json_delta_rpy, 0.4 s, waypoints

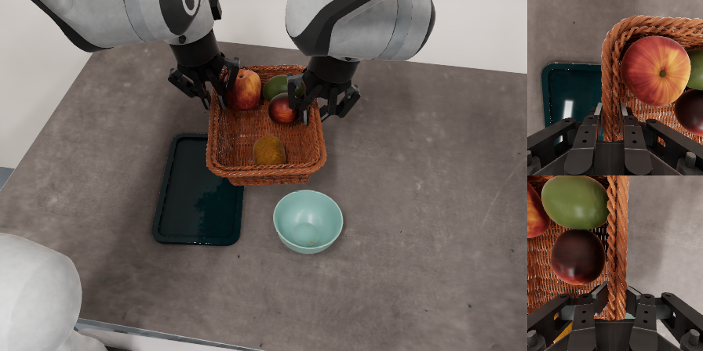R 477 10 149, -5 21 -98, 17 -96 -22, 12. L 493 190 146, 3 -20 -98, 17 -96 20, 17. Camera -113 -1 713, 61 10 -78, 17 -99 0

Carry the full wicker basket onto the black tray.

{"right": {"position": {"x": -56.1, "y": 90.4, "z": -12.2}, "rotation": {"roll": -0.3, "pitch": -0.9, "yaw": -2.2}, "grip": 0.00}, "left": {"position": {"x": -47.2, "y": 88.7, "z": -10.6}, "rotation": {"roll": -0.5, "pitch": -0.3, "yaw": -2.5}, "grip": 0.00}}
